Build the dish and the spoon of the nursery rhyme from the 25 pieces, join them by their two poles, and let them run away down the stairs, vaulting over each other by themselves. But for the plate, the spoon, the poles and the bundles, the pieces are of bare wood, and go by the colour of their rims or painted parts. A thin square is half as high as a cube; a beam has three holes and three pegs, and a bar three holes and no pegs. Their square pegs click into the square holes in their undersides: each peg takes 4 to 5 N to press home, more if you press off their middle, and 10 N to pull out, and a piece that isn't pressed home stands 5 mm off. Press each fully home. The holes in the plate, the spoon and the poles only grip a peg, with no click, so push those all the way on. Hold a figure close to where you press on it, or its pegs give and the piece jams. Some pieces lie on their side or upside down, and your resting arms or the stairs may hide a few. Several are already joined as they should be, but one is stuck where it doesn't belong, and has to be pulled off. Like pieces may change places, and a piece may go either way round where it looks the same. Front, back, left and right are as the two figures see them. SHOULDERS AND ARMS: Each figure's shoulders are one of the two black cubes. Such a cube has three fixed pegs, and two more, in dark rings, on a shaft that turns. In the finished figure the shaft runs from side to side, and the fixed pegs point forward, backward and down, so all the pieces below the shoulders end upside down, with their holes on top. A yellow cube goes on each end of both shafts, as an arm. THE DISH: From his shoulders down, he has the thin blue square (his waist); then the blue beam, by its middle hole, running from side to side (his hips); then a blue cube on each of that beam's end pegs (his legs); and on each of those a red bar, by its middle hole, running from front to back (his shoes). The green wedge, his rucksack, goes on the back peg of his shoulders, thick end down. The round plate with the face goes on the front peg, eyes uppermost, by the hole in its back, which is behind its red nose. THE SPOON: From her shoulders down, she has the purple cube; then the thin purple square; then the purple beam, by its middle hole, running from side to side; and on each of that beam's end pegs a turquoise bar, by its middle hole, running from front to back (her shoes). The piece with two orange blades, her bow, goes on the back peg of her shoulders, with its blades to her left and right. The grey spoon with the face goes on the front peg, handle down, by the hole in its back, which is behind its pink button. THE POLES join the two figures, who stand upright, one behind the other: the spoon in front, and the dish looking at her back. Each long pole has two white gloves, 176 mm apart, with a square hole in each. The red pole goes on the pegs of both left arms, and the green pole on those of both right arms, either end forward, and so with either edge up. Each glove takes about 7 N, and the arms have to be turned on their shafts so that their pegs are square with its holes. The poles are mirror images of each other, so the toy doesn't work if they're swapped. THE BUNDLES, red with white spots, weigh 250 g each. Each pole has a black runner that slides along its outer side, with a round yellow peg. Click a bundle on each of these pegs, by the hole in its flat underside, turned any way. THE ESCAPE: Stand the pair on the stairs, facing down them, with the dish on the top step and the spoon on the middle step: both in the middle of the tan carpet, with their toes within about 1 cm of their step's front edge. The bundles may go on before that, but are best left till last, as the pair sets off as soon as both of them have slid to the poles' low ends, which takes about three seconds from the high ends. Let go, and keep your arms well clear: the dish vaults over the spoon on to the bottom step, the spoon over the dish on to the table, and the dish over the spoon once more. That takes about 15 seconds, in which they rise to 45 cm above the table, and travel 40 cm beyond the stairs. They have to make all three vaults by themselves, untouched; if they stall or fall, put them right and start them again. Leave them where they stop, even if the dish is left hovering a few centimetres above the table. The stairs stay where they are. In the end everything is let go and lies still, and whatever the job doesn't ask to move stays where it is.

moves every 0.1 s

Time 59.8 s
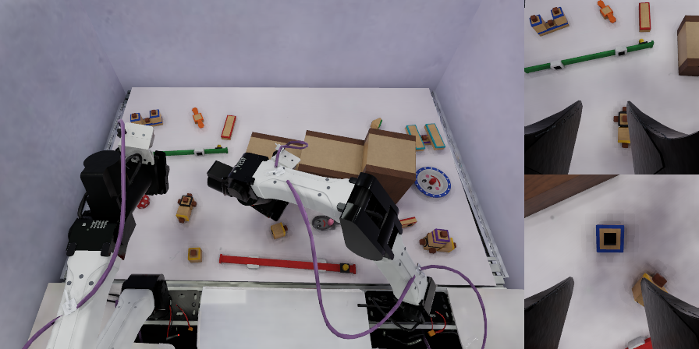C559 R501693343532584544581500441069 L435653351511538592599508485046

R508501508504501496500 L499487501503499499500
R509502507503500496500 L499488501503499499500
R511502506502500495500 L499493501
R512502504502500494500 L499497500
R512500503502500494500
